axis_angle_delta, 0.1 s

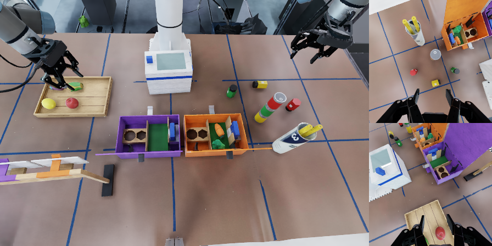R 386 -378 233, 4 31 -95, 92 -38 -8, 62. L 367 514 316, 1 0 -100, -36 -93 0, 75. Camera 850 -8 793, -43 7 -90, 7 100 5

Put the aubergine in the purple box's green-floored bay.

right position: -2.0 -5.3 -6.6; rotation: 0.05 -0.24 0.97 5.7; gripper: 6.2
left position: 0.0 0.0 0.0; gripper: 7.5
